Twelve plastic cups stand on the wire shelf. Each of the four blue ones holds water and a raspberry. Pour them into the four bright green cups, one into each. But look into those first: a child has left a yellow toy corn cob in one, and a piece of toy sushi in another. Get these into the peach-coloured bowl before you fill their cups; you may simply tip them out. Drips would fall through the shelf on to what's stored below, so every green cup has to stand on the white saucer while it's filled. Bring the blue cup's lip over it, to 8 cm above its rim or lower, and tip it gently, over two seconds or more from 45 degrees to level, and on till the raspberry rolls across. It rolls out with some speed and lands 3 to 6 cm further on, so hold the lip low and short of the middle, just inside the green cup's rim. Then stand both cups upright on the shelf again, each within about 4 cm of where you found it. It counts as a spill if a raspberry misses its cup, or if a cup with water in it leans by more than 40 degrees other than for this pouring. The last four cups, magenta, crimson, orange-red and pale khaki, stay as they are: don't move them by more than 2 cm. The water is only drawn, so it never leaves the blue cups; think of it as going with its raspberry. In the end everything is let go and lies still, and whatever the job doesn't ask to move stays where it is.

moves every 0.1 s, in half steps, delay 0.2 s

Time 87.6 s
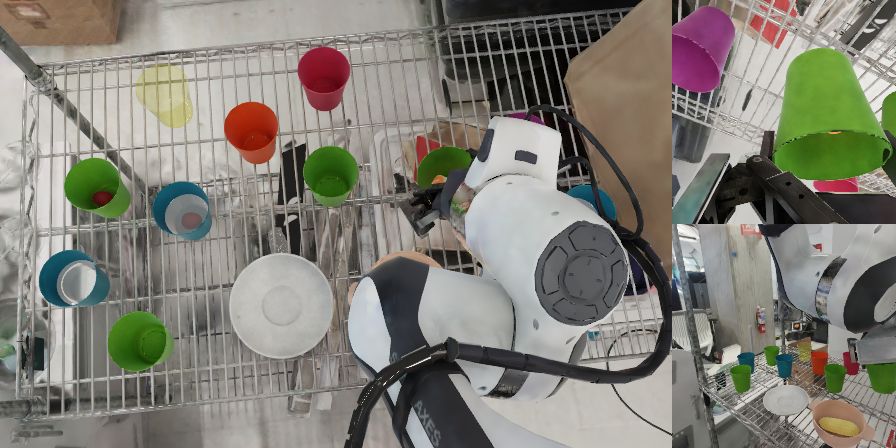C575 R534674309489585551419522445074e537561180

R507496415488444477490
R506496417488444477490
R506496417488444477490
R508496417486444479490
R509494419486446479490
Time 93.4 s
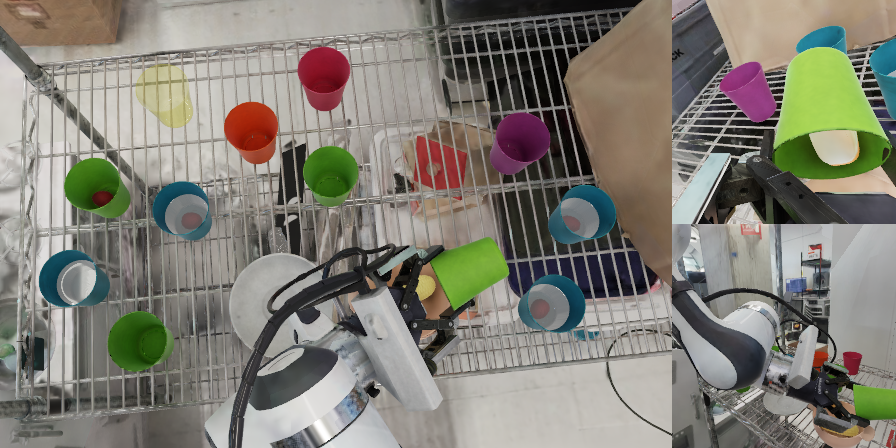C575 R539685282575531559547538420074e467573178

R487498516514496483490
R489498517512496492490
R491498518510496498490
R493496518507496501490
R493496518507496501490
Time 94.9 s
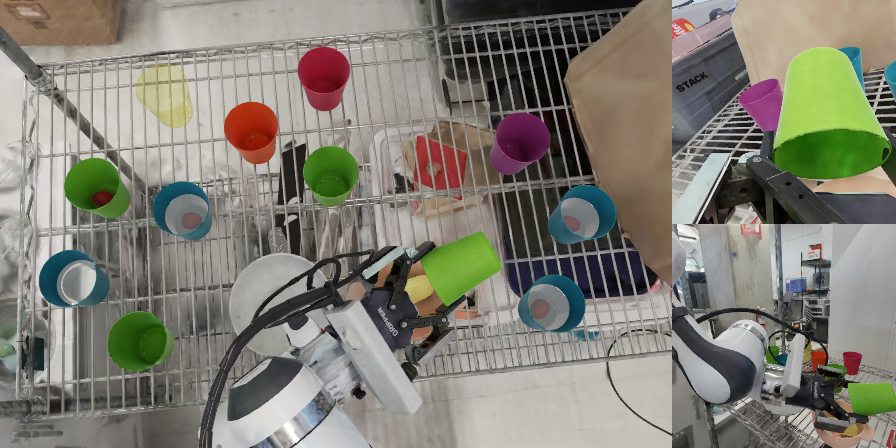C575 R537685284576518562553539424074e462579177

R506500502492502519490
R507502503484502536490
R513502503477502548490
R516498503475502557490
R517494501472502560490
R510484498472502560490
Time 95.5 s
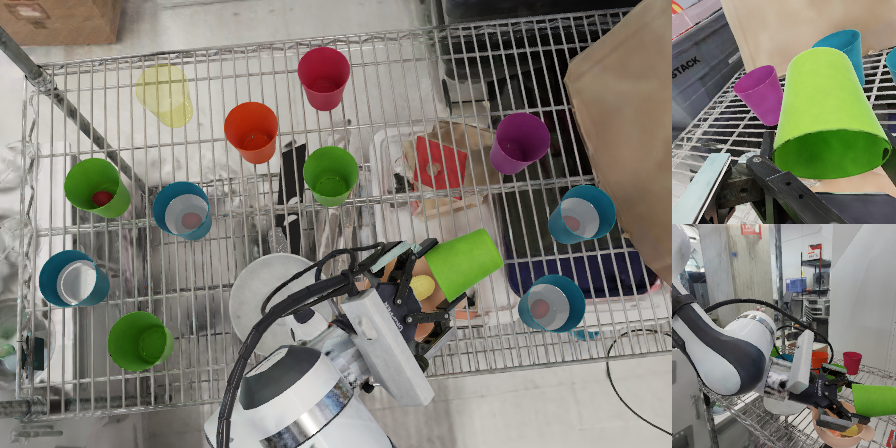C575 R538686285572533561547541422074e467574178

R500478497471500559490
R488472496471498559490
R481472495472498560490
R473464496478500559490
R469456493483504559490
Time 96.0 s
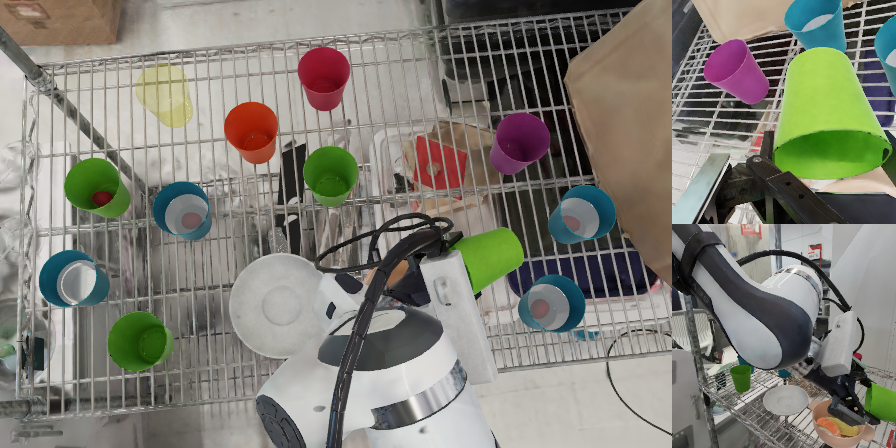C575 R543684286557565551530541414074e485562181

R452444487492512558490
R432432479497518557490
R412432472500522554490
R401440466501524552490
R397454462499526548490
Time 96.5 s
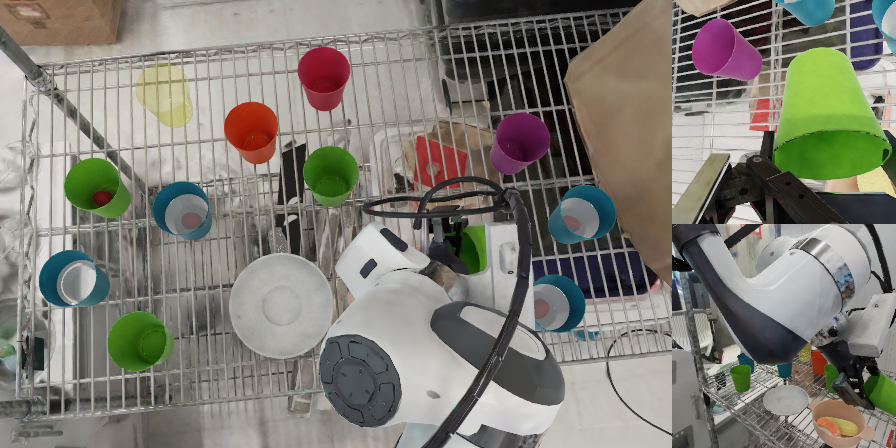C575 R537678288536582544506545411074e504551178

R398466461499528548490
R401474461499530548490
R405478462499530548490
R408482464501530547490
R410484465501530547490
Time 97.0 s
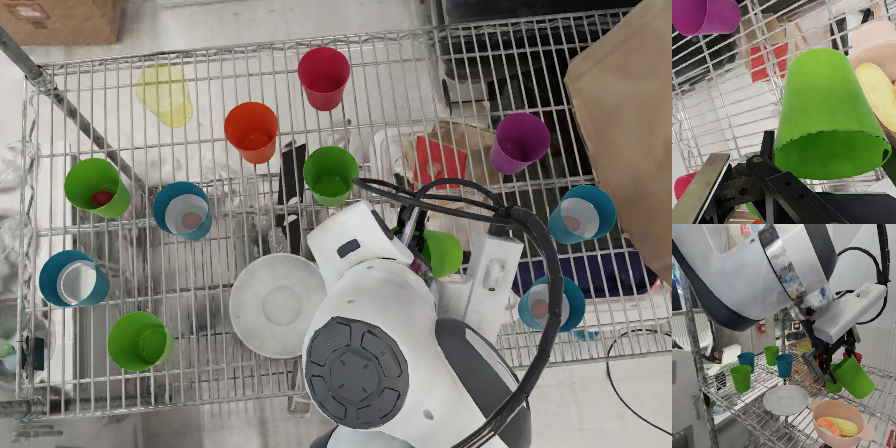C575 R519673285518589541474544414074e511544173

R410486468503530547490
R407486471505532548490
R408490474507532549490
R408494474507534549490
R412502475507534549490
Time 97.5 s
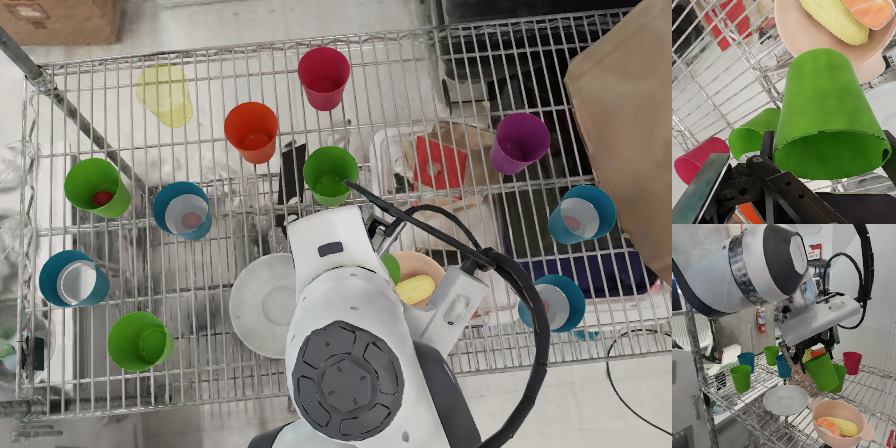C575 R502673282500592540447534422074e514543171

R415510478507534549490
R441510483505524535490
R452520489505524532490
R459524493505522532490
R458526494505522532490
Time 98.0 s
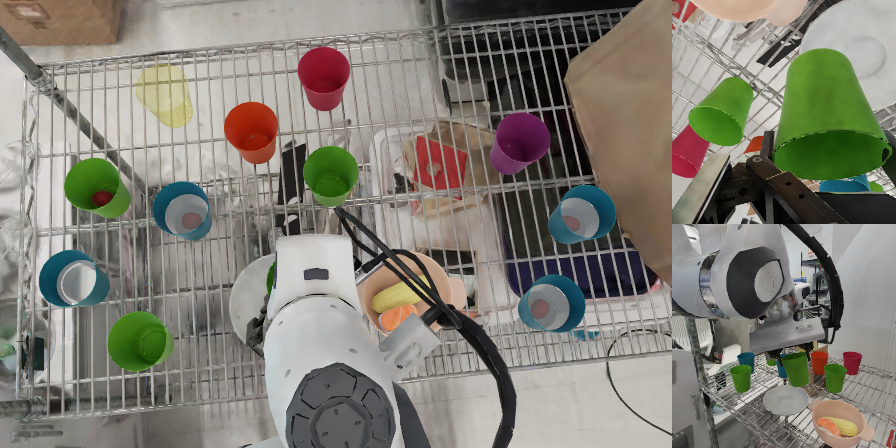C575 R488675279486589543428520433074e517544172

R470520496505516525490
R481520498506516521490
R487518500505514519490
R490516500505514517490
R491514498505512517490
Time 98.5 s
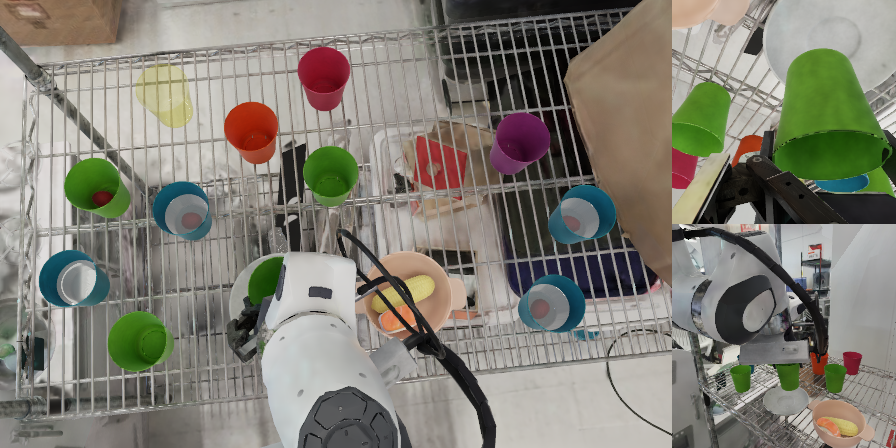C575 R482681278477586546419509442074e521549176

R494514501504512514490
R493512499504510514490
R494512501504510514490
R493508502504510514490
R497502503505508509490
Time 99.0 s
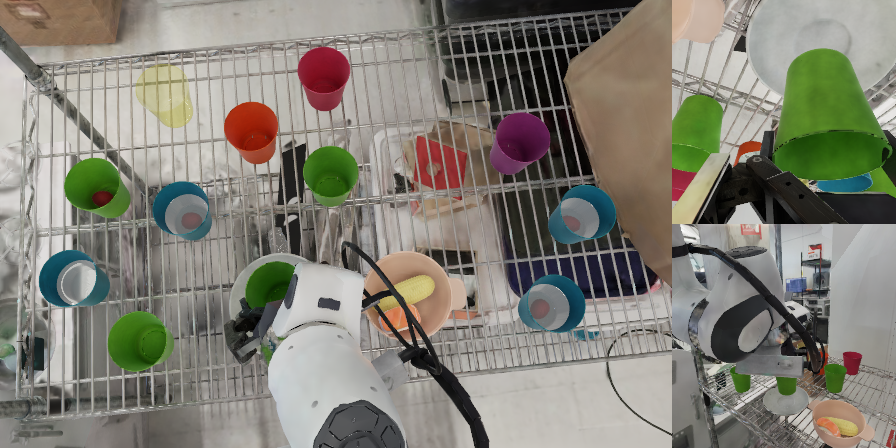C575 R481684277473584548416504446074e523552179

R497498503505506507490
R499494504503504505490
R499492504
R499490504
R502492504
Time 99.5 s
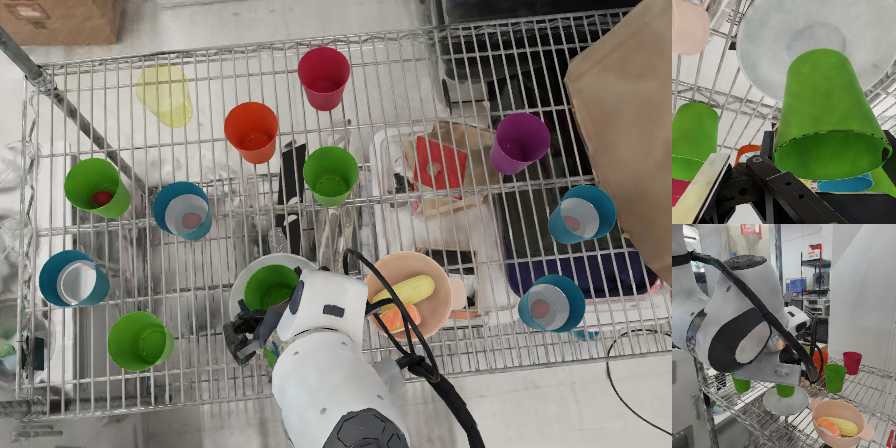C575 R480686277471582549414501448074e525555180

R500494503
hold
hold
hold
hold
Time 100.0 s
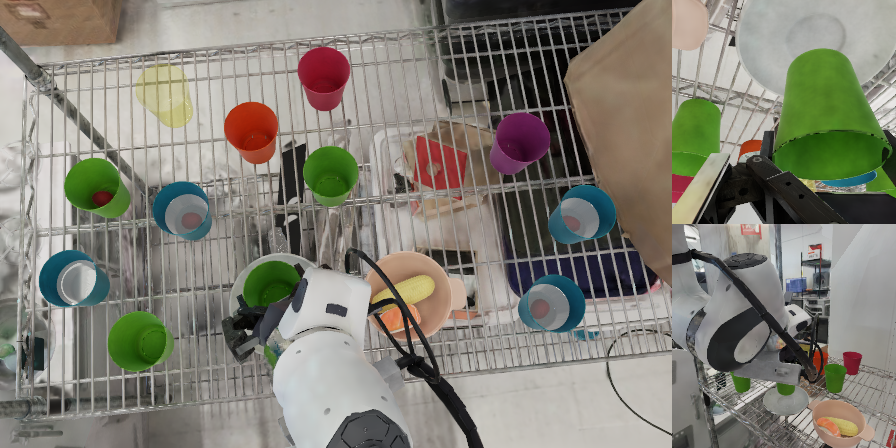C575 R480685278471581550413499450074e526555180

hold
hold
hold
hold
hold
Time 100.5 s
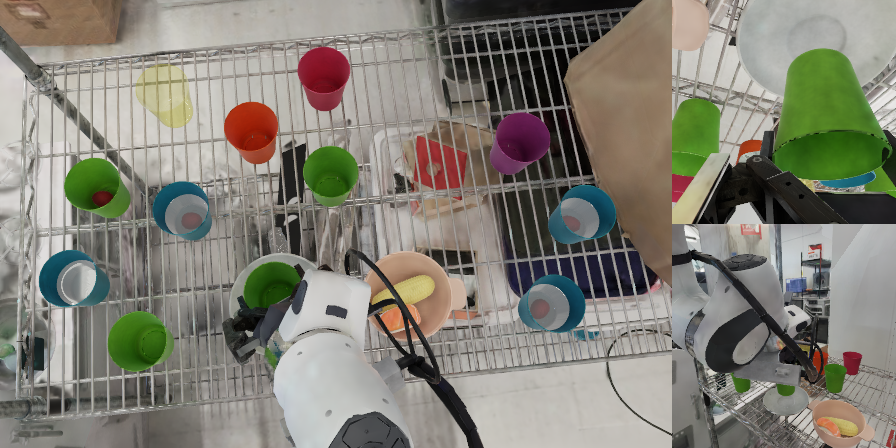C575 R480685278471581550414500450074e526556181

hold
R503526500
R504554498
R504564498
R503564503
R502548510
R502530517
R501516521
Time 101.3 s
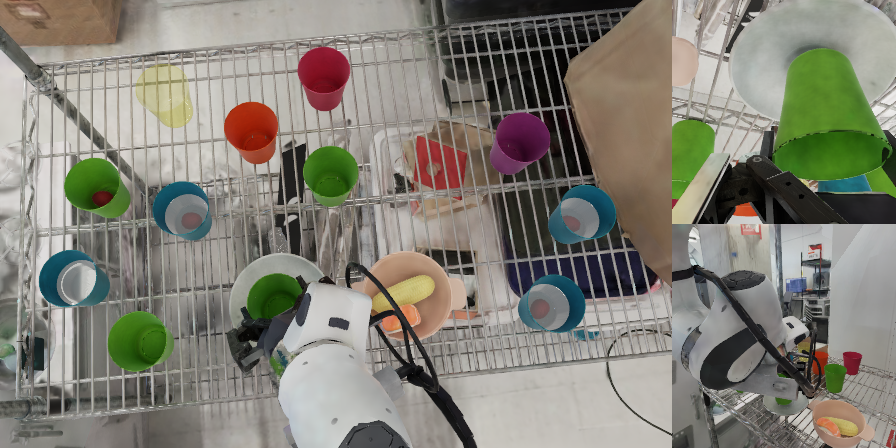C575 R481693275470582549414499449074e527559183

R501508521
R501506518
R500506516
R500508516501500496515
R500508513501500496515
